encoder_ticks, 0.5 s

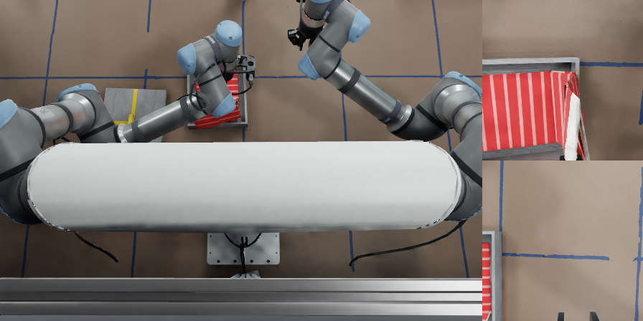R joints 55 -45 101 -115 125 43, 568 -214 302, -1 0 -100, 3 -100 0, 27. L joints -38 -146 -94 -56 -119 33, 439 78 221, -17 14 -97, -98 -2 17, 12. Camera -155 -6 1602, 25 1 -97, -1 -100 -1
2677,1532,3202,741,3468,2541,27,1618,390,976,1409,690,2429,12

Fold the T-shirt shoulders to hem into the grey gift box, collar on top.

2677,1532,3202,741,3468,2541,27,1593,371,1057,1364,675,2480,0
